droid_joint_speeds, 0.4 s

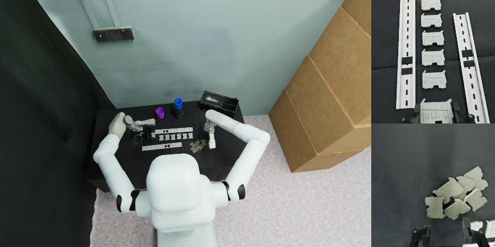R joints 95 41 -117 -80 -19 -51 45, 444 -183 76, -5 19 -98, -1 98 20, 46. L joints -80 31 110 -42 -47 -8 -65, 526 180 60, -1 -57 -82, -100 3 0, 47. Camera -177 -25 1336, 52 -3 -85, -10 -100 -2

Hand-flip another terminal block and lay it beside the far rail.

[-0.08, 0.08, 0.07, 0.09, -0.23, -0.20, -0.25, 0.33, 0.00, 0.00, 0.00, 0.00, 0.00, 0.00, 0.00, 0.49]
